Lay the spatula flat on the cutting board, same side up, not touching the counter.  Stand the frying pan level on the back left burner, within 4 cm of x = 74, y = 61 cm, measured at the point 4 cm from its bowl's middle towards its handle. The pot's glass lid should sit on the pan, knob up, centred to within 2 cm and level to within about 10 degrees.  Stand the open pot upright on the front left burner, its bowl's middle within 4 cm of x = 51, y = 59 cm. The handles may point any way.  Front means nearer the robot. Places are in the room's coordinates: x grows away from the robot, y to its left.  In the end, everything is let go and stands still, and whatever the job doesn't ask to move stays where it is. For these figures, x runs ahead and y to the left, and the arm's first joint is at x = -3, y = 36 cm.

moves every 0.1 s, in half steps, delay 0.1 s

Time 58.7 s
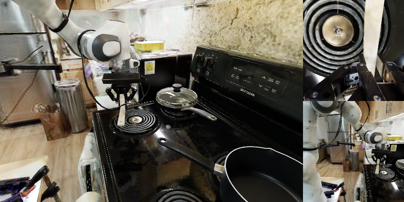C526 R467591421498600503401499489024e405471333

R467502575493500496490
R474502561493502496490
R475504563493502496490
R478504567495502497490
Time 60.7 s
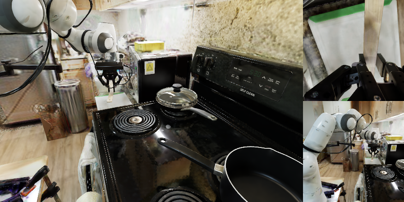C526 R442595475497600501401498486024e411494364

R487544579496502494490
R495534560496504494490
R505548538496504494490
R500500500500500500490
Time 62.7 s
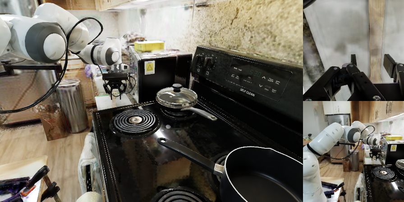C526 R445613486496600499401496484047e414513376

R517512506502500492460
R517512506502500492465
R515512505502500492474
R514510507502500492484
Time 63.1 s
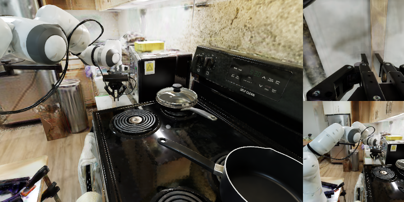C526 R446614486496600499401496484012e414514376

R514510507502498492493
R515506505502498492540
R515504505502498492540
R515504505500500491540
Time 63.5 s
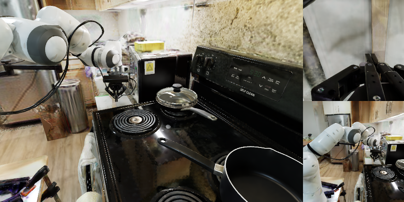C526 R446615486496600500401496484008e414514376

R513504504500500491536
R513504504500500491527
R511502505501500494518
R509500504502502496510
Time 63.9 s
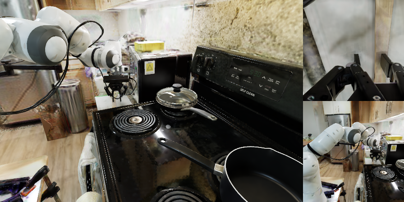C526 R447616486499600499402499483043e414514376

R505498503
hold
hold
hold
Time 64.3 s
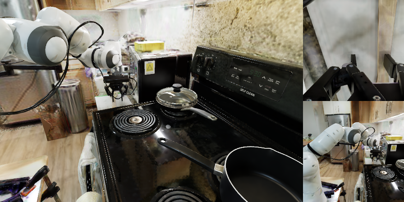C526 R447616487500600500401500483049e414514376

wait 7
R500478496
R502458492
R509422469499502502500
R514392445497504501500
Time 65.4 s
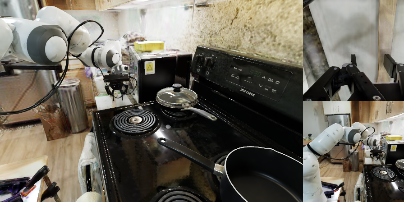C526 R448614488501600501401501484049e414513376

R516398414496508503500
R512414392494510504500
R505436379493512505500
R494460396494512508500
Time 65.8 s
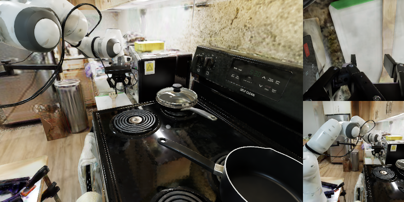C526 R455600481503600502401504488049e414503370

R490466399496512509500
R494468401498512508500
R499464394501514507500
R496468411502512505500
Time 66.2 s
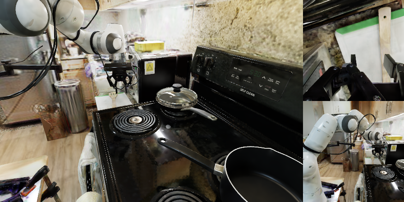C526 R458595469502600499400502493049e414494362

R499466408500512504500
R501464404500514504500
R506464398502514505500
R502470411502512505500
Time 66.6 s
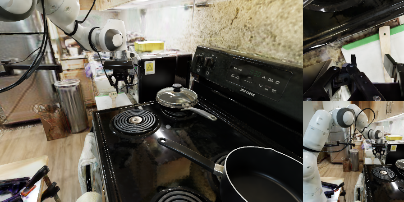C526 R462590459502600499400502499049e413486355

R507470410502512505500
R510470409502512505500
R514470404502514505500
R507476419503510504500
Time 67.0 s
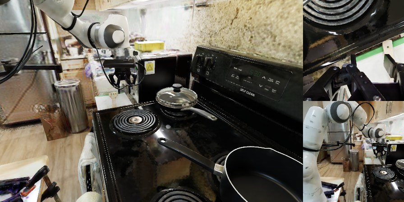C526 R467586448502600499400502506049e411481348

R510476418503510504500
R514476415504508504500
R521474410504510506500
R514478422504508506500
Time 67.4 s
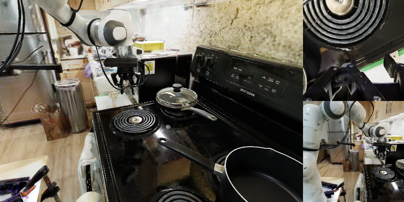C526 R472582437502600498401502513049e409476342

R519480422504508506500
R520482420504508506500
R525482414502510505500
R516484428502508505500
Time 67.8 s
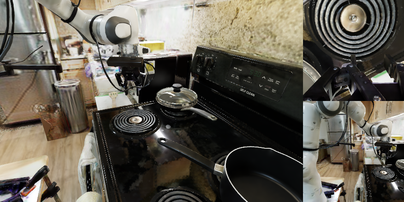C526 R479579427502600498402502519049e408474338

R518484428504508506500
R519484427504508506500
R527482420504510506500
R517486430504508506500
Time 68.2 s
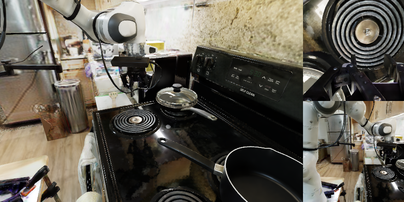C526 R486577417503600498403503525049e408472334

R517486430504508506500
R518486428504508506500
R525484423503508508500
R517486435503506508500
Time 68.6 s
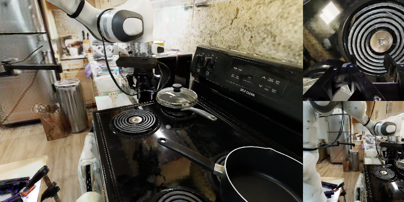C526 R494575408503600499405503531049e408471331

R516486432503508508500
R517484430503508508500
R522482424503510508500
R514484436503508508500
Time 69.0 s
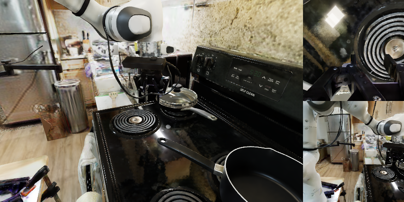C526 R502574398504600499407504536049e409471329

R516482437504508509500
R519482436504508511500
R527480428504508511500
R520482443503506508500
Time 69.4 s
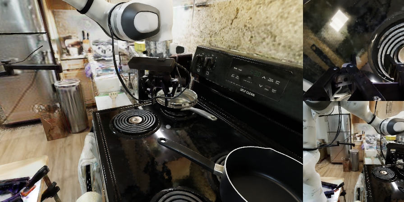C526 R509572388504600498409504542049e409470326

R523480445504508509500
R526482444504508509500
R532480436504510509500
R526484448504506509500
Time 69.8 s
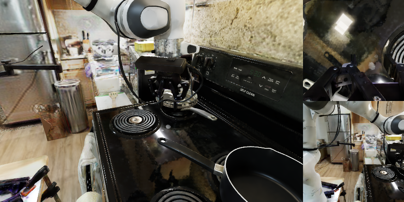C526 R515569378504600498412504547049e411470324

R530486450504506509500
R532488449504508509500
R542488443504510509500
R534492454504506509500
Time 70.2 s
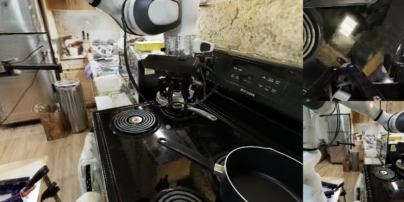C526 R522567368504600498415504552049e412471323

R538492452504506509505
R540492451504508509505
R546490445504508509500
R536492455506506510500
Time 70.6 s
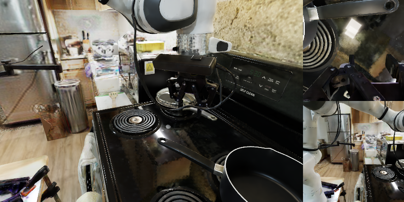C526 R529565359504600498418505557054e415472322

R539496454506506510500
R542498452506508510500
R550500445504510509500
R539502457504506509500
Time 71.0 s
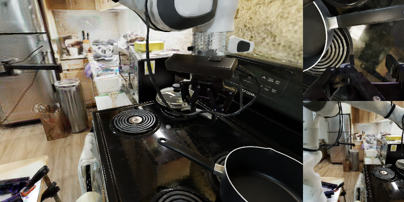C526 R536564349503600498421504562054e419474321

R539508459505506507500
R536512464507506508500
R533514465507506508500
R530514471507504508500
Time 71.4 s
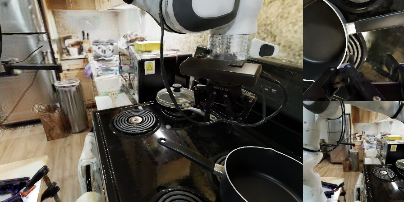C526 R543564341503600497425504566054e424476321

R525512477505502507500
R514508489505500507500
R510508494507500508500
R506506496507500508500
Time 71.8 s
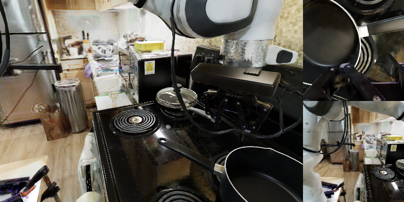C526 R548566336503600497427504568054e428479320

R507508495507500508500
R508508493507500508500
R507510495508500506500
R507510495506500505500
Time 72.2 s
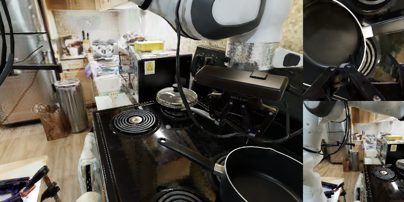C526 R549567334502600497428504570054e430480320

R504506497506498505500
R501504503506498505500
R499502506506498505500
R496502507506498505500
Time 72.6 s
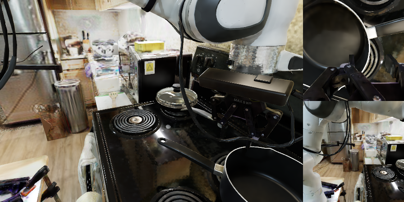C526 R551568332502600497429504570054e431481320

R496502507508498506500
R495502506508498506500
R496502504506498505500
hold
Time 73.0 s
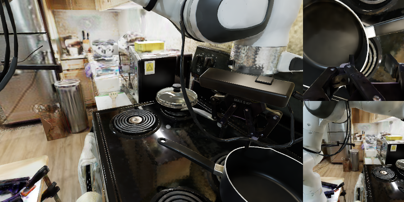C526 R550568333501600499429501570054e431481320

hold
hold
hold
hold
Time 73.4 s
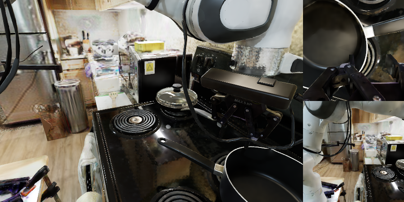C526 R550568333500600500428500570054e432482320

hold
R501528503
R501558507
R501558507
R502570505
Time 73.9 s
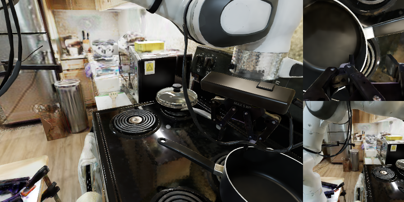C526 R550571333498600500429499570054e433483320

R501574507
R499568506
R498560508
R498544508
